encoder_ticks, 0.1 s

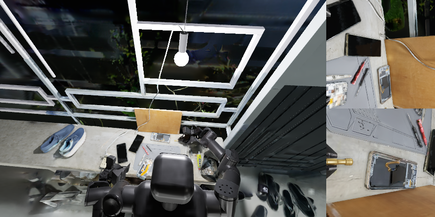R joints -47 -29 70 -55 -23 -2 58, 509 -86 15, -1 72 -69, 100 3 2, 9. L joints 57 8 42 -160 21 52 -35, 255 322 164, 78 -24 -58, -28 -96 3, 105. Camera -73 19 1199, 62 4 -79, 6 -100 0
1508,1716,2848,1425,1789,2021,2706,9,2694,2135,2531,227,2285,2640,1651,105

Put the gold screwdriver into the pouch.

1507,1717,2848,1428,1789,2021,2708,21,2694,2135,2531,227,2285,2640,1651,105
